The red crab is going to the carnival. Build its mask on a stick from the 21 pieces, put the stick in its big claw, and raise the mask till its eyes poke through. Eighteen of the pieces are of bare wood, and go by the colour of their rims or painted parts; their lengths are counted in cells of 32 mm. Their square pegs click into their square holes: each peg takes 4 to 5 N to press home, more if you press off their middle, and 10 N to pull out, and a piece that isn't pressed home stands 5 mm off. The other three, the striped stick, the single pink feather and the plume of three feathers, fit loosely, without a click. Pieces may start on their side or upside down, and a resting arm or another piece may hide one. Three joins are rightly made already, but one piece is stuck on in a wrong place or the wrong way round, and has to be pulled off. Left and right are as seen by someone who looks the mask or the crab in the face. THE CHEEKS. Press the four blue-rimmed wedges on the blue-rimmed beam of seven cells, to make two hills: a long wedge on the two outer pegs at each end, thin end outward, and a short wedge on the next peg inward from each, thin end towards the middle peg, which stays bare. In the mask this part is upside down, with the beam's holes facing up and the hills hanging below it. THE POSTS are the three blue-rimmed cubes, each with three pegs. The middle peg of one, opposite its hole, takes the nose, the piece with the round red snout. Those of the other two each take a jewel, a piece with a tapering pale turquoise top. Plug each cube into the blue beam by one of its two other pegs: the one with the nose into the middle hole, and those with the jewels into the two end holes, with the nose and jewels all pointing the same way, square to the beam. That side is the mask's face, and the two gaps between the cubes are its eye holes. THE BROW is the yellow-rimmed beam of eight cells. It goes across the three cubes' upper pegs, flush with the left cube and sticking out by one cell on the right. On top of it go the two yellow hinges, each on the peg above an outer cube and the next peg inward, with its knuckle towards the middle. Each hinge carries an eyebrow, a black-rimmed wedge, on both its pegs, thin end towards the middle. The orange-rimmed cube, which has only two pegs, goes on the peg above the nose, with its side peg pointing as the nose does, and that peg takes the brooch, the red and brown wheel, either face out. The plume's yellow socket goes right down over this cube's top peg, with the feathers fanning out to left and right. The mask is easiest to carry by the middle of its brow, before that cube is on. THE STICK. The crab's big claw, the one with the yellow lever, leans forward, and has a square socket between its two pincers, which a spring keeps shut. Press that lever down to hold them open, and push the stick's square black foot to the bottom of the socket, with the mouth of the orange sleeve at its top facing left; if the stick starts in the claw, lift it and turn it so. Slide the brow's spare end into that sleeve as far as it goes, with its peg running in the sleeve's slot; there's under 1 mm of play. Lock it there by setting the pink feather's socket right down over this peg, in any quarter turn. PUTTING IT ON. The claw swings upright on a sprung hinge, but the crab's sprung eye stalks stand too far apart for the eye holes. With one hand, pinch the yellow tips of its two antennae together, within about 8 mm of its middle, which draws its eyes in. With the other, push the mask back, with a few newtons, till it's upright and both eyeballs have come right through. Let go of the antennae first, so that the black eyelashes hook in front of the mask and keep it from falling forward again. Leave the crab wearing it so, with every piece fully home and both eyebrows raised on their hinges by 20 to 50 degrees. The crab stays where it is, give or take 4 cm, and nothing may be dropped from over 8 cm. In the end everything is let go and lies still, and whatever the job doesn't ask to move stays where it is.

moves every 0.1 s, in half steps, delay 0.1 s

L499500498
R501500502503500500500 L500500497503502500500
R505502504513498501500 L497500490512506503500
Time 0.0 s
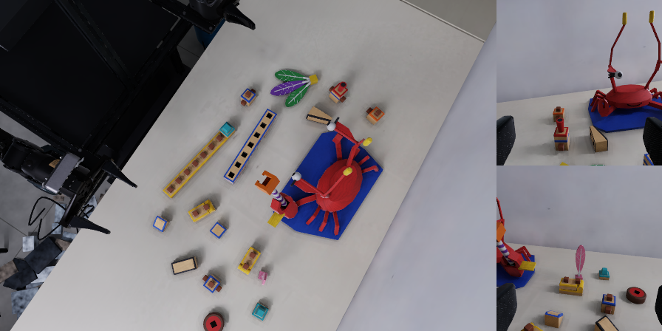C578 R437681266588508454454495411100 L514679381574502433433507426100

R509504506523498501500 L496500481520510508500
R514504509536496502500 L493498470530516508500
R517504510543496501500 L493498466536518509500
R521504512546496502500 L492500461539522509500
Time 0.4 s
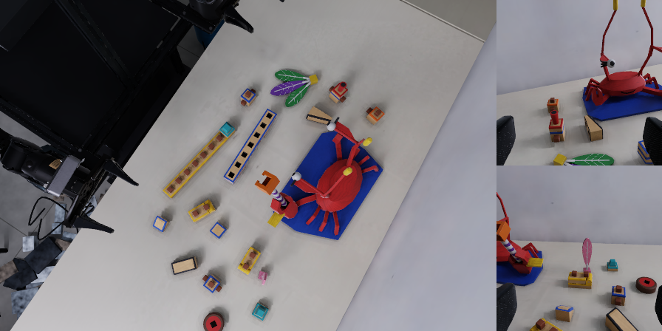C578 R439682267589516457455508411100 L514680377569515429428513432100

R521506512548498502500 L491502460541522510500
R522506514548500502500 L490504458540524508500
R522508514550500504500 L490506458542524507500
R523508515548502505500 L488508459542526507500
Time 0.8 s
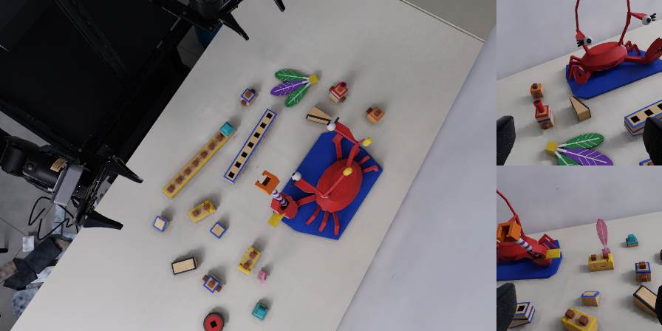C578 R441683269589527463456528415100 L512680371560533427420522444100

R524510517548502505500 L487508458541526505500
R524510517547504508500 L486510456539528506500
R526510519547506508500 L483512456537528508500
R526512519546508509460 L480514455537530508500
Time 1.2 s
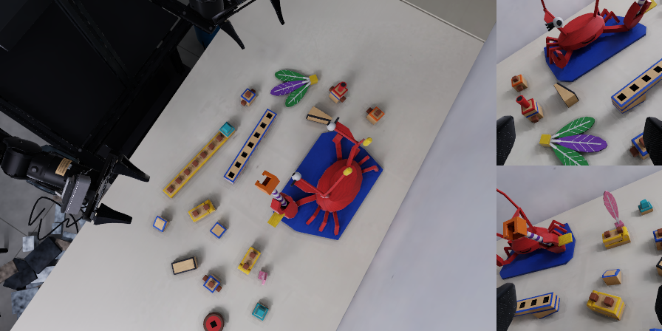C578 R445685272587540472453550428100 L510682364547554430412532465100

R526512519546510509460 L477516455536530506500
R526514516544512513467 L476518453536530506500
R526516516542512514486 L475520454536530506500
R526518516540514515495 L476520456537530503460
